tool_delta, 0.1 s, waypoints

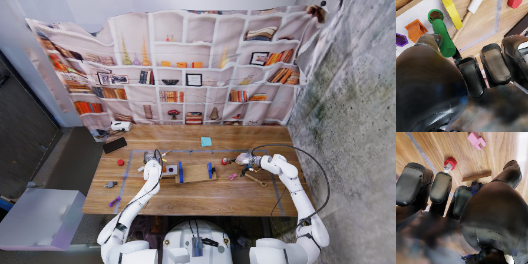R 265 1102 585, -30 94 -18, 52 0 -85, 91, tips 32 -116 241, 30 -226 240, 36 -146 143, 59 -145 137, 72 -151 119. L -245 1127 628, -11 99 -2, -48 -3 88, 17, tips -41 160 221, -43 193 222, -21 159 126, 2 160 127, 18 171 111. Camera 1289, 1 78 62, 100 -2 0

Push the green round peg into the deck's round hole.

R501500500500500500501t500499500i501502500m500500500 L500501508500500500483
